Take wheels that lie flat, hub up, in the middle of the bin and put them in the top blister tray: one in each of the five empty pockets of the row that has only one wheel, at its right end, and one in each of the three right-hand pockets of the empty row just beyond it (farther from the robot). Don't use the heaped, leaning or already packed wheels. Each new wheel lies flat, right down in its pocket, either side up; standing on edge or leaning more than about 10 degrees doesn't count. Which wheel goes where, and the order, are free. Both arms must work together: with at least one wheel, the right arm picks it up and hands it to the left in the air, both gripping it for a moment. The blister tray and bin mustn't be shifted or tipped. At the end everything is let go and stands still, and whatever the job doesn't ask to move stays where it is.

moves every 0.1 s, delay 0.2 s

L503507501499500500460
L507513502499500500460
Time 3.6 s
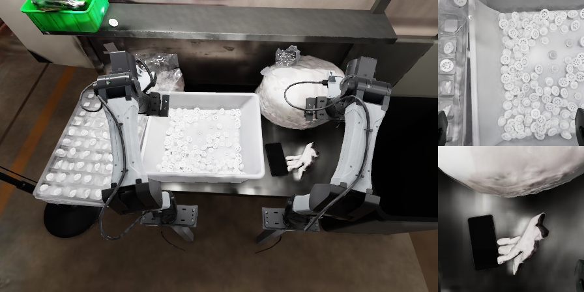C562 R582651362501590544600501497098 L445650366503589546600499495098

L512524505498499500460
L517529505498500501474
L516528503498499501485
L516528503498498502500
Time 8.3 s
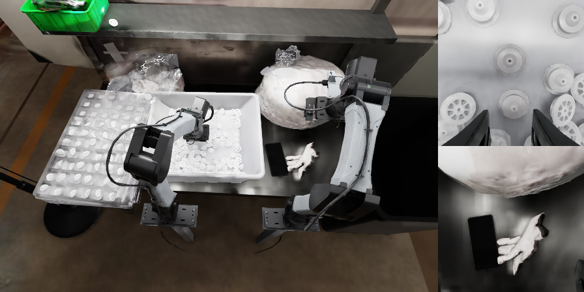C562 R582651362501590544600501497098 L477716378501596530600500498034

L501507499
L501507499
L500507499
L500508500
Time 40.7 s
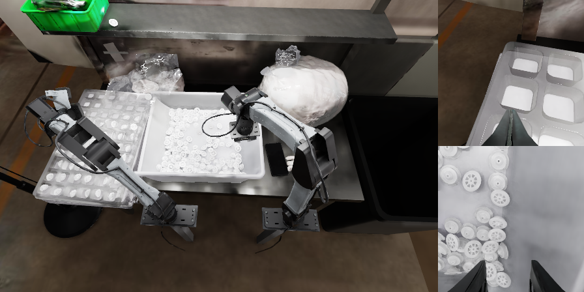C562 R522691360504600507599495511033 L349691403487548587599498516000

R466510501497501503500
R467511502497501504500
R464512504497501504500
R460516504496501504500
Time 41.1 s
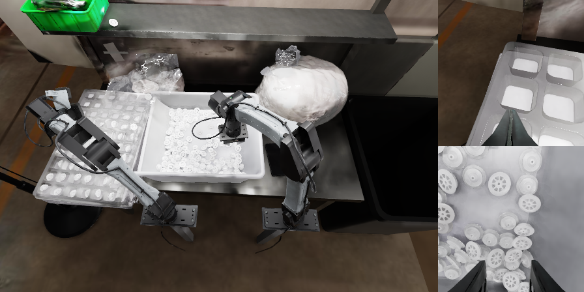C562 R512698360505600503599495512033 L349691403487548587599498516000

R467514501496501503500
R473512501498501504500
R476509502500502504500
R478509503500502504500
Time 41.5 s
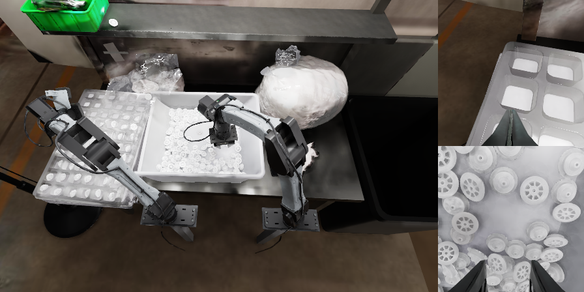C562 R504705360505600499599495513033 L349691403487548587599498516000

R481509501500502503500
R483506501500501503500
R485504501
R486504501
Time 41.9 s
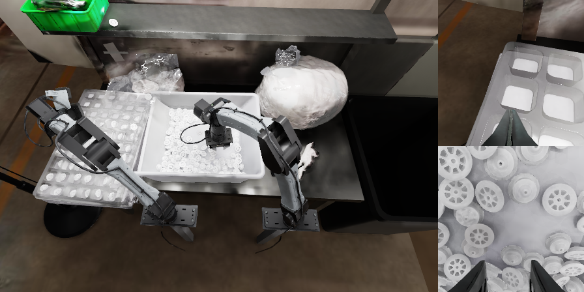C562 R500710360504600499599496513033 L349691403487548587599498516000

R486504501
R486503501
R485503501
R487501501
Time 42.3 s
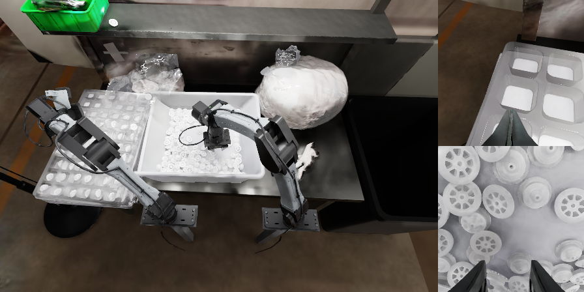C562 R498712360504600498599496513033 L349691403487548587599498516000

R488498501501502503500
R489495501501502503500
R491495501
R491495501
